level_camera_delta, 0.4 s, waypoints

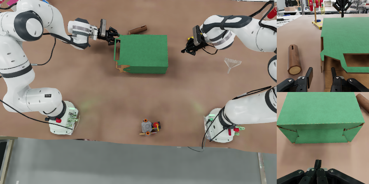R 319 993 563, -57 82 0, 1 1 100, 0. L -117 1040 688, 93 37 0, 0 0 -100, 42. Camera 1114, 1 96 26, 100 -1 0

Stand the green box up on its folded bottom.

R500500500 L547518503500500500501
